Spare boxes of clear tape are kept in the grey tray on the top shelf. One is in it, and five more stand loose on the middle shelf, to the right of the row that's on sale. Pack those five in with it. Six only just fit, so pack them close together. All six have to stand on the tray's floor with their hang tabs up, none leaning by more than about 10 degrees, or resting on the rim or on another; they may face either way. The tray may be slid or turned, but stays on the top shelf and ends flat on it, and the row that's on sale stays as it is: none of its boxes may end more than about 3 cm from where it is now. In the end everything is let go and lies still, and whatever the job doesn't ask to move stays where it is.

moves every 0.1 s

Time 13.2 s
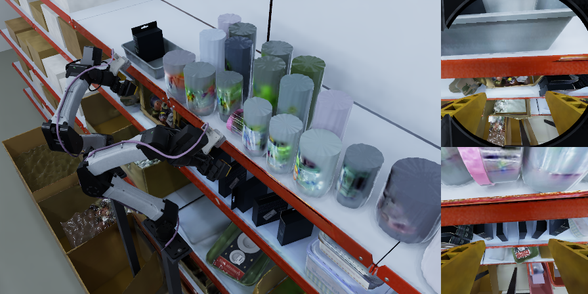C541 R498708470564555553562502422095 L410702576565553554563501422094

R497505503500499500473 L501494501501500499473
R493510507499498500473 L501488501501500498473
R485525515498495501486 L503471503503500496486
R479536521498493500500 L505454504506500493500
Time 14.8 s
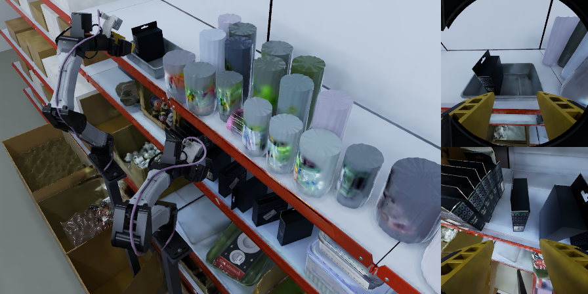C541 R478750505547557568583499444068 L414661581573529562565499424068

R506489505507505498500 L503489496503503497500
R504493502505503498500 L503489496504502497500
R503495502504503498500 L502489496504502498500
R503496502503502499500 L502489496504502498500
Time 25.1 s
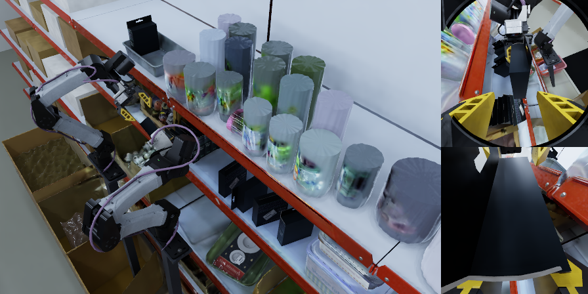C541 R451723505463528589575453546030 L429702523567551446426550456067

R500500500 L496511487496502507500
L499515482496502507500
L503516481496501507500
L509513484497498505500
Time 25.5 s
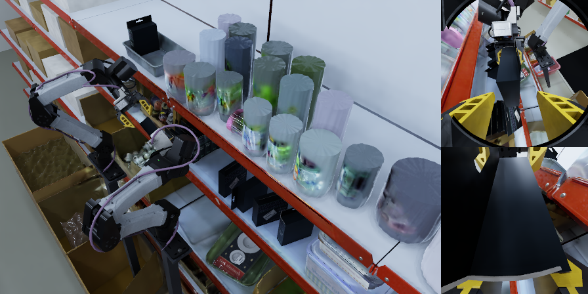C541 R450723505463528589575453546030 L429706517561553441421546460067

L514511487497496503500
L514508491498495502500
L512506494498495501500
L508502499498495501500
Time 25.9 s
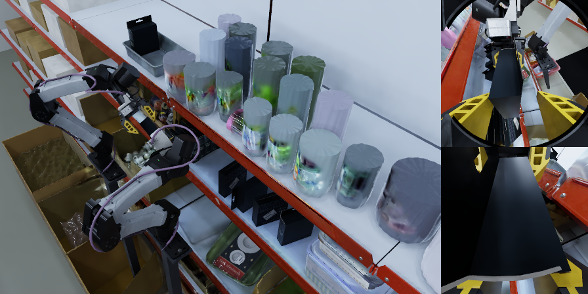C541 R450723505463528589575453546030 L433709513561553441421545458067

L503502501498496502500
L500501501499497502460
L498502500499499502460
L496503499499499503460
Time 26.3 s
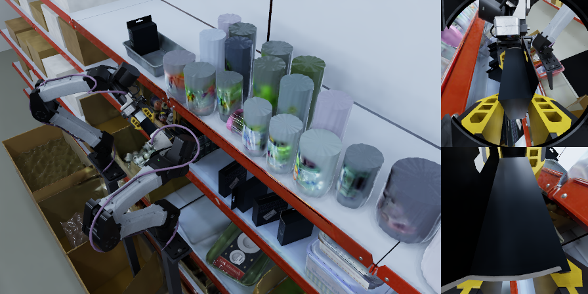C541 R450723505462527588575453547030 L435708514564552443423547456031

R502501501 L494505498498500504467
R502501501 L494505498498500504470
R502501501 L494505498498500505470
R502500501 L494505498498500505470
L494505498499501505490
L493504498499501504490
L493504498499501504490
L493504498499501504490
L493504498499501504490
L493504498499501504490
L493504498499501504490
L493504498499501504490
L494504498499501504490
L494504498499501504490
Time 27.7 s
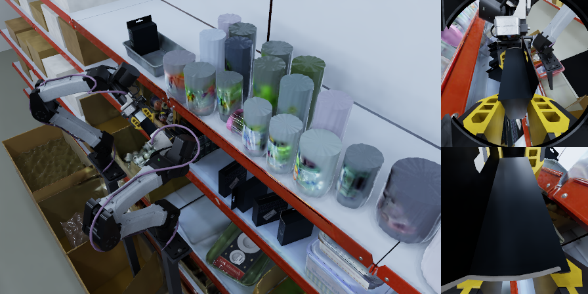C541 R450723505462528588575453547030 L435708514565552444424547455030

L494503498499501503490
L494503498499501503490
L495503498499501503490
L495504498499501503490
L495504498499501503490
L495504498499501503490
L495504498499501504490
L495504498499501504490
L495504498499501503490
L495503498499501503490
R501500501500501499539 L495503498499501503490
R501500501500501499539 L495504498499501503490
R500500500501500499531 L495503498499501503490
R497502499 L499498498
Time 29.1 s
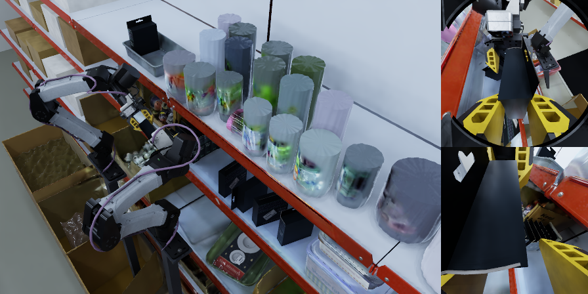C541 R451722506464528589577454545067 L434710514562554444422543455030

R497503498 L500498498
R496503498 L500498498
R496503498 L500498498
R498503493499497498500 L500485502499501494490
R500503488499497498500 L501473506499501488490
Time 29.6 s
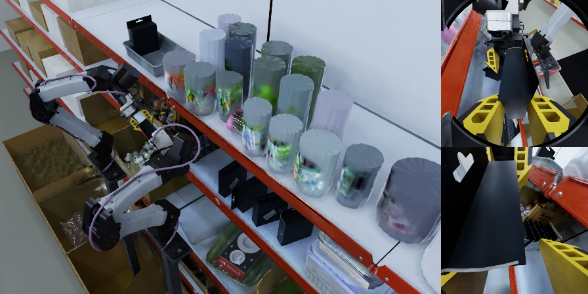C541 R452721505465527590577454544067 L434709514563554444422544455030

R501503484498497498500 L498463505499502486490
R498507480497495499500 L496457502500504485490
R493510479496493501500 L492442495499504484490
R489511478496493504500 L492429491498502483490
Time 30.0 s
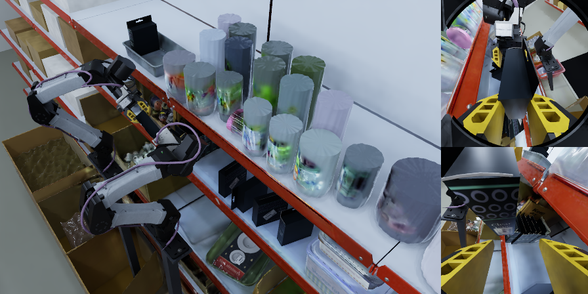C541 R459720502472531591577450540067 L432700516567549444426549454030

R491512477495500508500 L491412491497498480490
R496512476493508511500 L490403491494495479490
R504517476490519515500 L496400498491489479490
R510523477487526518500 L502399505487485479490
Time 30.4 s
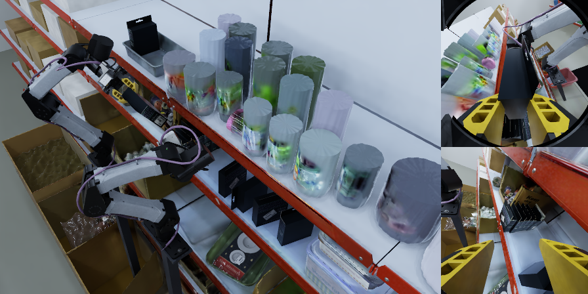C541 R466722495489537592585456528067 L426673512575534442435558451030

R513532479485531521500 L511399512483482478490
R514539480484534523500 L517396517481480476490
R516544484488534524500 L520392524478478473490
R520544487491535523500 L520388530476477471490
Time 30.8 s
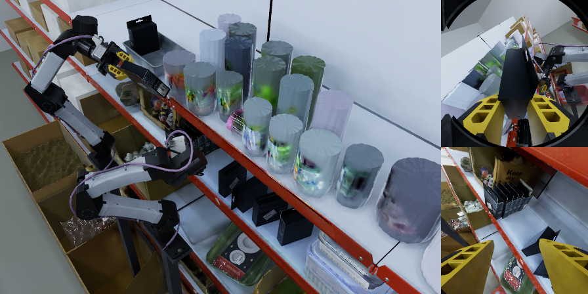C541 R474729490516547587595469499067 L429649514586515451451556433030

R524541491495535521500 L516395547476471471490
R527538494498535520500 L511402560477467472490
R533537496501539519500 L503419573481463475490
R538537496503543518500 L495432576485463478490
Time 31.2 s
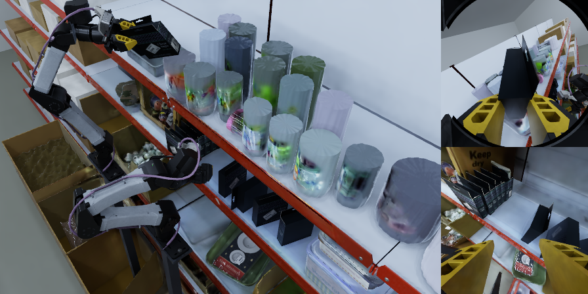C541 R482737489536552578593485467067 L434630533599496485488544411030

R537534496505542515500 L486448573490465482490
R537530494506542512500 L481458566493468485490
R530524493505534508500 L477469563495471489490
R521521493503526505500 L475477563496472493490
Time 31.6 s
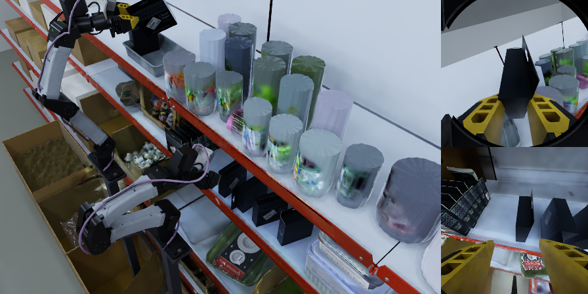C541 R491742489556551566576499435067 L429624559596492528529532410030

R512519493500516503500 L475489564494475496490
R505518494498508502500 L478498563493479499490
R500519495496503502500 L480508562491483501490
R497521497494500502500 L481511561490485502490
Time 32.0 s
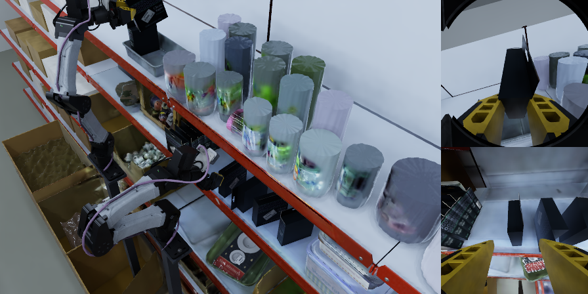C541 R494741489564547561567503426067 L422629583584502554552519417030

R495523497493498503500 L482515558490488503490
R494523498493497503500 L483518555491490504490
R493524498493496503500 L485524547490493504490
R493524499493496503500 L487526540490495505490
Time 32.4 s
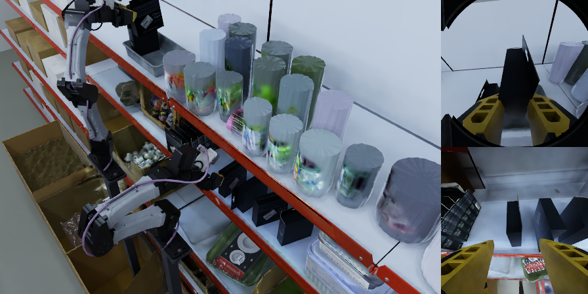C541 R495741488565547560566504425067 L418642603577521560561502421031

R493524499492496503500 L491522529492497504490
R492523499492495503500 L493517522494498504490
R493523498492496503500 L495504512
R493523498493496502500 L496492506507499501490
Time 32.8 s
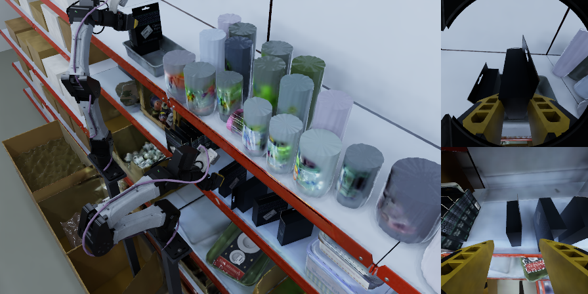C541 R495741488565547560566504425067 L416653609575535557563491423031

R492523498493495502500 L497484504511499500490
R492523498493495503500 L497481504512499500490
R492522499493495502500 L497479504513499500490
R492522499493495502500 L497479504513499500490
R492522499493495502500 L497479504513499500490
R492522499493495502500 L497479504513499500490
R492522499493495502500 L497479504513499500490
R492522499493495502500 L498479504513499500490
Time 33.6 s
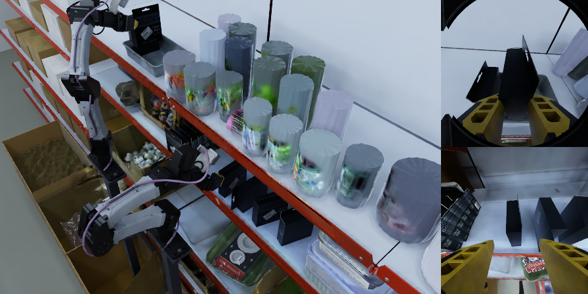C541 R495741488565547560566504425067 L416653609575535556563490423031

R492522499493495502500 L498479504513499500490
R492522499493495502500 L498480504512500500490
R492522499493495502500 L498482504511500500490
R493518499493496502500 L498482504510500500490
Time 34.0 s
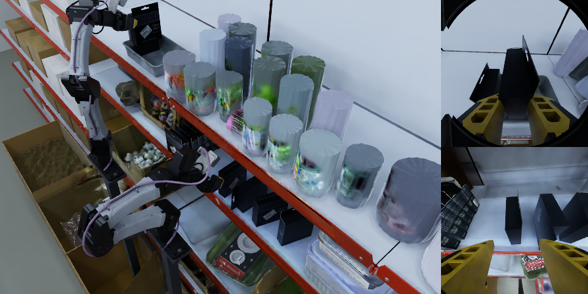C541 R494744488564549559567503426067 L416652609574534558563493423031

R494511499495496501500 L499485504509500500490
R495507500496497501500 L500486504508500499490
R496506499497498501500 L500489506507500499490
R497507499497498502500 L500489506507500499490
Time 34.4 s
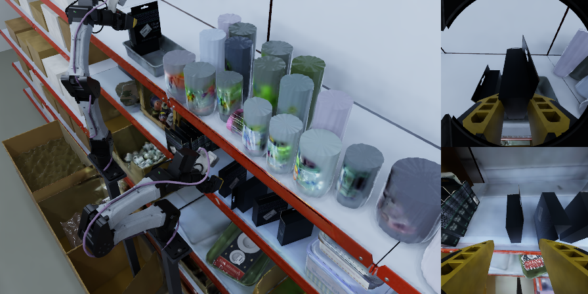C541 R494745488563550559568501427067 L415651608574533558563494423031

R496507499497498502500 L500490506507500499490
R496506499497499502500 L500490506507500499490
R496506499497499502500 L500489506507500499490
R497506499498499502500 L500487505507500499490
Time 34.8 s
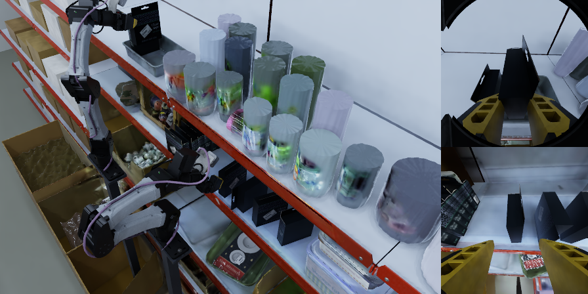C541 R493745488563551559568501427067 L415652609574534558563494423031

R497506499 L500487504508500499490
R498506498 L500487504508500499490
R498506498 L500487505508500499490
R497506499 L500487505508500499490
R497506499 L500487505508500499490
R497506499 L500487505507500499490
R498506498 L500487505507500499490
R498506498 L500488504507500499490
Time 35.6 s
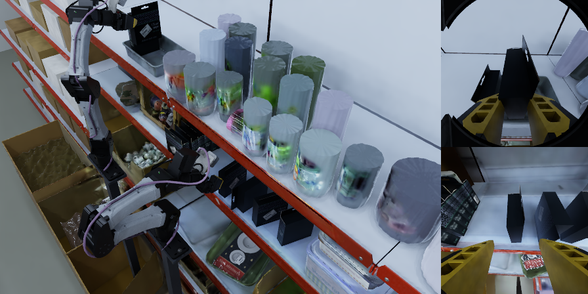C541 R493745488563551559568501427067 L415651609574533558563494423031

R498506498 L500488504507500499490
R497506499 L500488504507500499490
R497505499 L500489504506500499490
R497506499 L500490504506500500490
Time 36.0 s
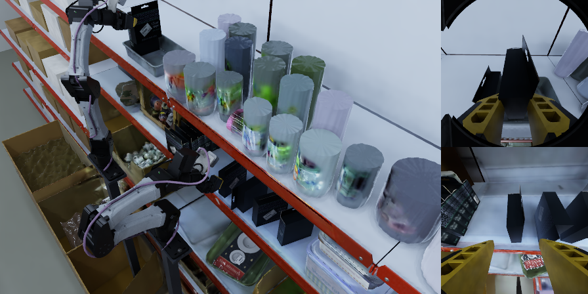C541 R493745488563551559568501427067 L415651609574532559563495423031

R498506498 L500491503505500500490
R498506498 L500492502505500500490
R498506499 L500491502505500500490
R497505499 L500492503505500500490
R497506499 L500492503504500500490
R498506499 L500492503505500500490
R501512502497499502500 L499491506507499498490
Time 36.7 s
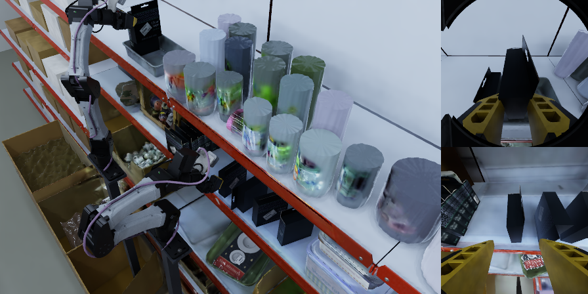C541 R493745488562551559568501427067 L415650609574531559563496423031

R504518506497499502500 L498492511509499497490
R510529512497499503500 L498494513512499495490
R514534516497499502500 L498492514515499494490
R517530519 L498493512516500494490
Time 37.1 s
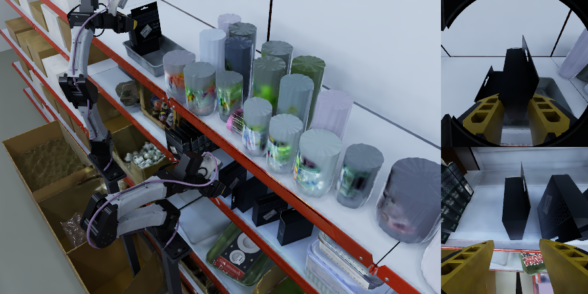C541 R496757490559559556568501427067 L414654612574527561564497423031

R518521520502499498500 L499492510517500494490
R521511523504498496500 L499496508516500494490
R522505524505498494500 L499501505515501494490
R521502522505499494500 L499505502515500495490
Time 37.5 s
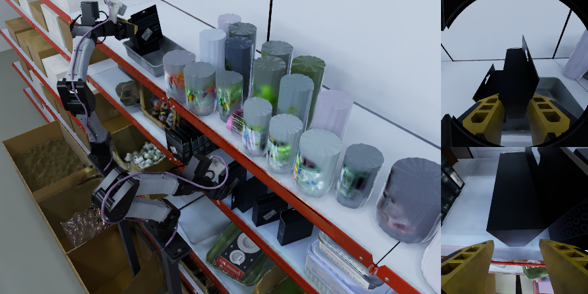C541 R500766495557562554569501427067 L414660614575519563564500424031

R518499520506499494500 L499508500515500495490
R513494514506499494500 L499511499514500496490
R508492509505499495500 L499512500512500497490
R504493505503499496460 L495506507511500498490
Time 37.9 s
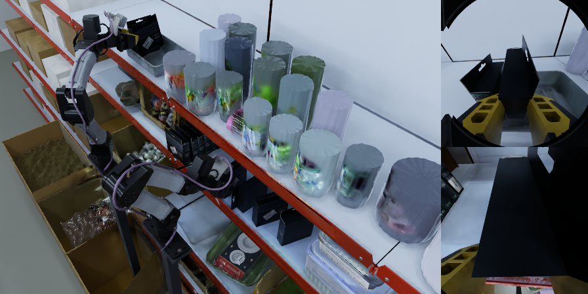C541 R504766499559558556569501427058 L414670613576513564564503423031

R501497502501499498460 L491502513509500499490
R500500501500499499460 L489499515508499499490
R500500500500499500468 L490500515506500499490
R500500500500499500470 L494505512505501500490
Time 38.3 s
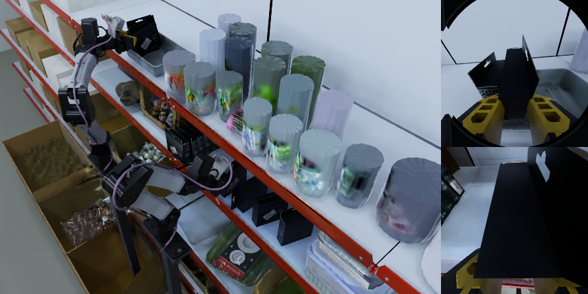C541 R504766499560557557569501427030 L411672615576509564564506423031

R500500500500498500470 L495507511504500500490
R503484503504499496470 L496505510503499500490
R506468507508499492490 L497502509503498500490
R502455505510498489490 L497498508503497500515
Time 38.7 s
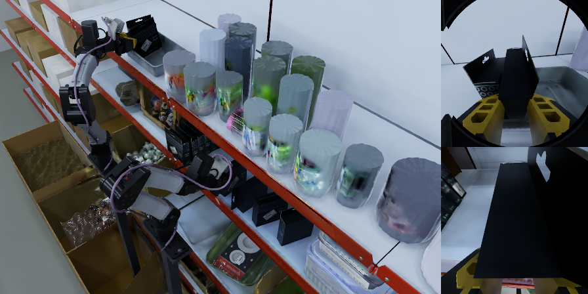C541 R505763499561554558569501427030 L410674616577509563563506423031

R498447503511497488490 L497498508503497500515
R479457495506492494490 L497498507503497500513
R461471490501487501490 L497501507
R442480489495477505490 L491504502499497500500
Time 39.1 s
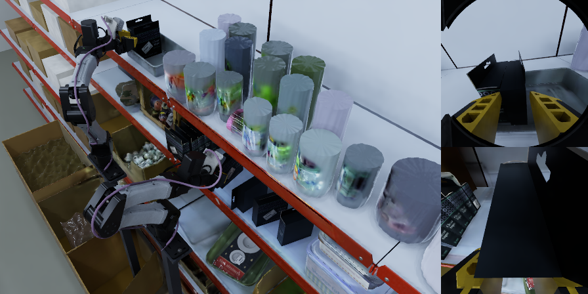C541 R499750497561543566573501432030 L410672616577506564563509423044

R430486490492470508490 L486506498497497500500
R422486496490460506490 L481504489497499501500
R417486501489453503490 L481504480496501501500
R419485504492449498490 L490505469496505503523
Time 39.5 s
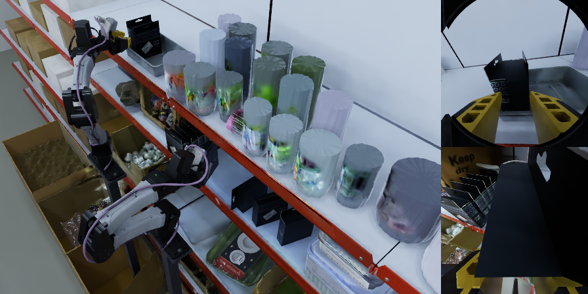C541 R479745495534550580592500461030 L404671613575506566565511425050

R422482505496447494490 L499505460497509504523
R434472508504448488490 L516508450499515507512
R443463512511449483490 L527512444501518509500
R453455517518451479490 L538520438503523510500
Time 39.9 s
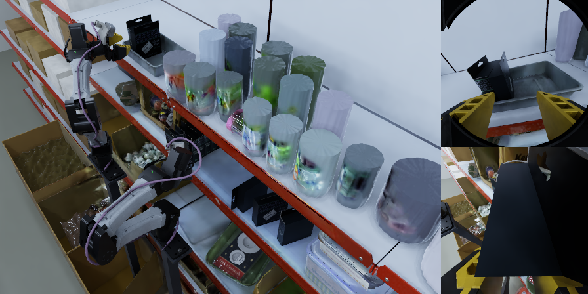C541 R462740498499549587599490506030 L407671597582509557554519418067

R459450519522452477490 L542526433504526512500
R467449518525457476490 L541531430504528512500
R472447517527462477490 L536537430504528513500
R478454512525470481490 L531541429504531514500
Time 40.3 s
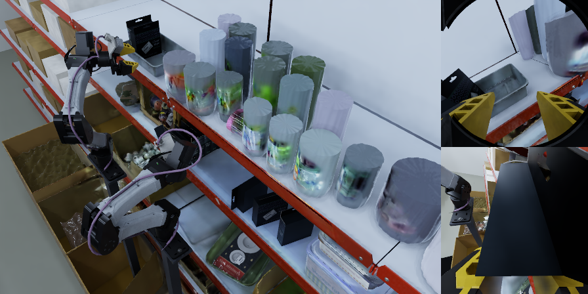C541 R454731503475538589588470538031 L420675573594513530523537410067

R482461508521477485490 L528545430504533515500
R486470504516484490490 L523547433504535516500
R489476502511489493490 L518547434505536517500
R491480501508492496490 L511547440506535518500
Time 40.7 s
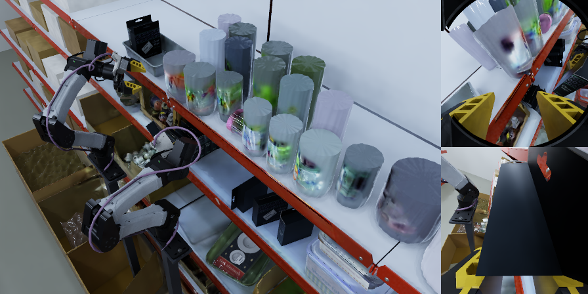C541 R452727505468532589579457544031 L429684548597524490479547414067

R492482500506493497490 L506547443507535519500
R493483500506494498490 L501546449508534519500
R493484500505494499490 L498546453509533520500
R493484500505495499490 L496542463509528518500
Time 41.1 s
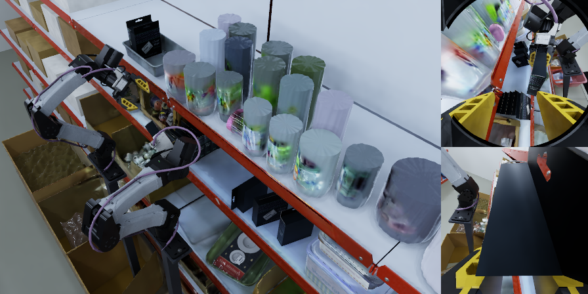C541 R452727505467531589578456544031 L429693529581538455441551437067

R493485500505495500490 L493537469509523516500
R494485500505495500490 L493530481507515513500
R493485500505495500490 L493525487505510511500
R494485500504495500490 L495520495502505510500
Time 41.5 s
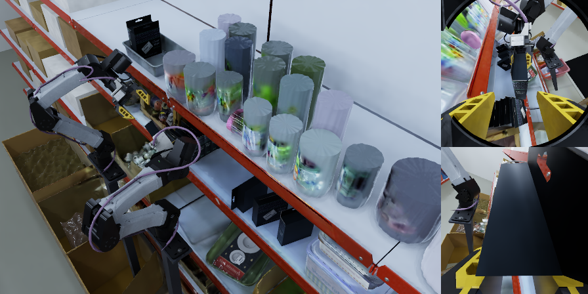C541 R452726505467531589578455544031 L428698522569547445428552454067

R494486500504496500490 L496517498501502509500
R494486500504496500490 L497515500499500509500
R494486500504496500490 L497514500499500509500
R494486500504496500490 L497513499498500509500
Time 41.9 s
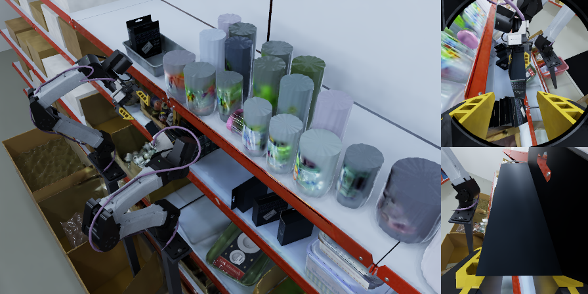C541 R452726505467531589578455544031 L428699522568548445427552456067

R494486500504496500490 L497513499498500509500
R494486500504496500490 L497512499498500508500
R494486500504496500490 L497512499498500508500
R494487500504496500490 L497512499498500508500
R495490499503497500490 L497512499498500508500
